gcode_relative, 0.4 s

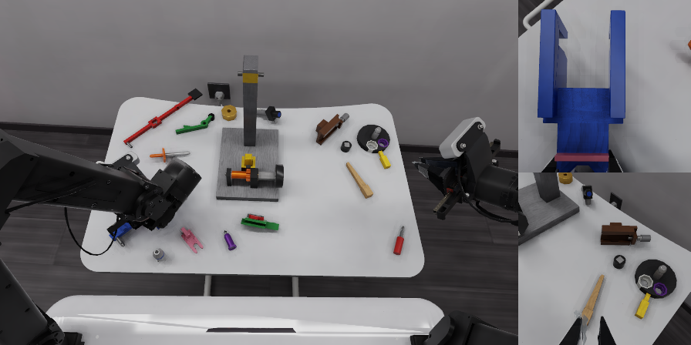R 304 -308 190, 63 56 -54, 70 -70 9, 9. L 295 233 33, 45 43 -78, 69 -72 0, 28. Camera 0 -1 700, 48 -2 -88, 1 -100 3

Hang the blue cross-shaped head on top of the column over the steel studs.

T2 G91 G1 X-2.9 Y-2.2 Z40.6 A-0.1 B-0.1 C0.0 S0.0
